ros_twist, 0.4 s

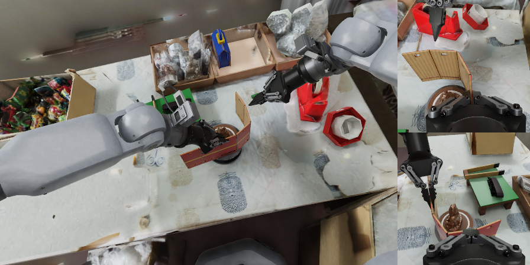R 490 -224 218, 17 70 -70, 97 -24 0, 0. L 422 -126 176, 2 -62 -78, -100 -3 0, 4. Camera 137 -56 851, 45 0 -89, -27 -95 -14

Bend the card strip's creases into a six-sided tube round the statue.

right_twist: {linear: {x: -0.001, y: -0.009, z: -0.082}, angular: {x: 0.00, y: -0.01, z: -0.02}}
right_gripper: {position: 0.000}
left_twist: {linear: {x: 0.000, y: 0.000, z: 0.000}, angular: {x: 0.00, y: 0.00, z: 0.00}}
left_gripper: {position: 0.000}
